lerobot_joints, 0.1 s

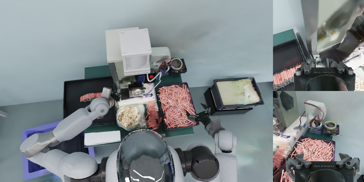R joints -120 73 72 135 20 -32 -37, 308 -347 185, 80 20 -56, 26 -97 3, 102. L joints 33 -35 28 -121 -94 40 -47, 474 98 133, 56 -30 -77, -42 -90 4, 31. Camera -6 12 1288, 38 -3 -92, -11 -99 -2
{"right_j1.pos": -119.9, "right_j2.pos": 72.9, "right_j3.pos": 72.2, "right_j4.pos": 135.4, "right_j5.pos": 19.9, "right_j6.pos": -31.8, "right_j7.pos": -37.3, "right_grip.pos": 100, "left_j1.pos": 32.6, "left_j2.pos": -35.2, "left_j3.pos": 28.3, "left_j4.pos": -120.5, "left_j5.pos": -94.2, "left_j6.pos": 40.1, "left_j7.pos": -47.0, "left_grip.pos": 30}

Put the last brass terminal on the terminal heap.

{"right_j1.pos": -119.9, "right_j2.pos": 72.9, "right_j3.pos": 72.2, "right_j4.pos": 135.4, "right_j5.pos": 19.9, "right_j6.pos": -31.8, "right_j7.pos": -37.3, "right_grip.pos": 100, "left_j1.pos": 30.6, "left_j2.pos": -39.2, "left_j3.pos": 29.1, "left_j4.pos": -115.6, "left_j5.pos": -96.7, "left_j6.pos": 39.7, "left_j7.pos": -51.3, "left_grip.pos": 32}
